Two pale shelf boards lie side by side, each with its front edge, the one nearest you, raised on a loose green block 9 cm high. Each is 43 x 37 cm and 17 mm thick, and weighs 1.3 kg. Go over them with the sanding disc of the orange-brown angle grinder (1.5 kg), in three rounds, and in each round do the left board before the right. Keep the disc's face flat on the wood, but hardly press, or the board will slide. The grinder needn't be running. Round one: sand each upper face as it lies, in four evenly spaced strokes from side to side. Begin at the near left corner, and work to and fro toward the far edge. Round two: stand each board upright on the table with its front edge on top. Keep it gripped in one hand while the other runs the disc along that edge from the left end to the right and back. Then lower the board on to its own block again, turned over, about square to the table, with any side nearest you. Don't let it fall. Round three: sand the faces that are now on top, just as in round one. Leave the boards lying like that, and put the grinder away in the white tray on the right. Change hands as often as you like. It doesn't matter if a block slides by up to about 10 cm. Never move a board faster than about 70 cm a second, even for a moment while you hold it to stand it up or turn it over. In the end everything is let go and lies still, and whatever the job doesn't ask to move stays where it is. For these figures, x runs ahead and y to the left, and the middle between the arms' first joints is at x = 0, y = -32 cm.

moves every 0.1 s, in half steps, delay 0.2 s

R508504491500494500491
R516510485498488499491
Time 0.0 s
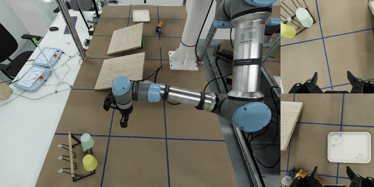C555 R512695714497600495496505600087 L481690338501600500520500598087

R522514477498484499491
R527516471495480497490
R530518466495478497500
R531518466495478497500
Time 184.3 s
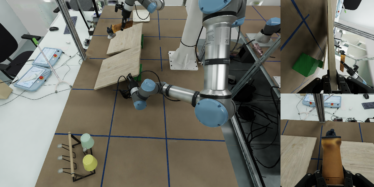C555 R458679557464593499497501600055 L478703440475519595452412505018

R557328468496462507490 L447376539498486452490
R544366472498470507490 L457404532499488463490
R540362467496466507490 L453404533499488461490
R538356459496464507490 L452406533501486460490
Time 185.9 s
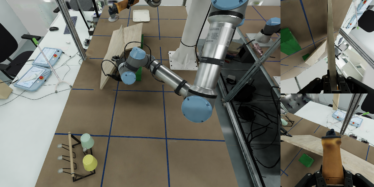C555 R472629541460589478455502589055 L460671450472532590416446493018

R500476465501490502490 L480480510501496489490
R498476459499488502490 L478480509501494489490
R498476457499488502490 L478480509500494487490
R499476454498488501490 L478480509500494487490
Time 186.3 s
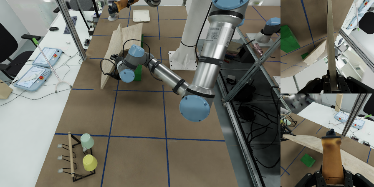C555 R472626538460589476452502588055 L459668451472533590414449492018

R499476454498488501490 L478480509500494487490
R499476454498488501490 L478480509500494487490
R499480463498490501490 L481484506502496491490
R497484461499492502490 L483486505502496491490
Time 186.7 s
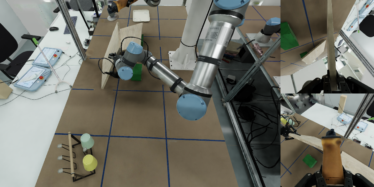C555 R472622532461588473447502585055 L456666452471534589412454489018

R496488459501492502490 L483488505502496491490
R495490456501492502490 L483486505501494489490
R494492452501492502490 L481486506503494489490
R493492450499490502490 L481486506503494489490
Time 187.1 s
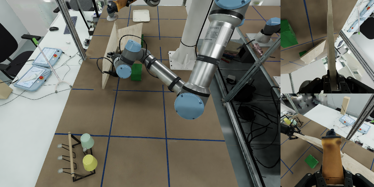C555 R471621528461588472445502583055 L454664452471535589411457487018

R493492448499490502490 L481486506503494489490
R493492448499490502490 L479486506503494489490
R493492448498490501490 L479486506503494489490
R494494460500494500490 L483488505502494491490
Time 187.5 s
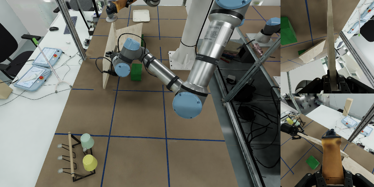C555 R470620522461587470442502581055 L452663453470535589409462485018

R494496460500494500490 L487492504502494491490
R496498457500494500490 L486494502502494491490
R494500454498492501490 L487494500503494491490
R493500450498492501490 L487494500503492491490
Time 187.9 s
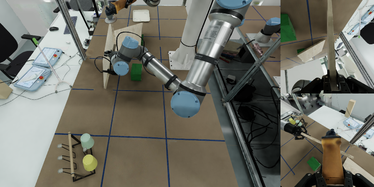C555 R469619518462587469439501580055 L450662453470536588408466482018

R491500448499492502490 L487494500505492490490
R493500448499492502490 L485494500505492490490
R493498448501492502490 L485494500505492490490
R491498448501492502490 L485494500505492490490
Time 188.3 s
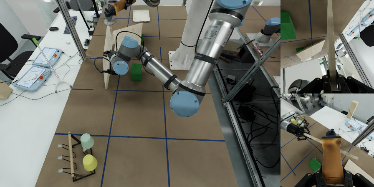C555 R468619512462587468437502578055 L449661453468535588407470479018

R491498448500492500490 L485496500505492490490
R490500447498492501490 L487496500505492490490
R490500447498492501490 L487496500505492490490
R492500446498492501490 L489498499505492490490
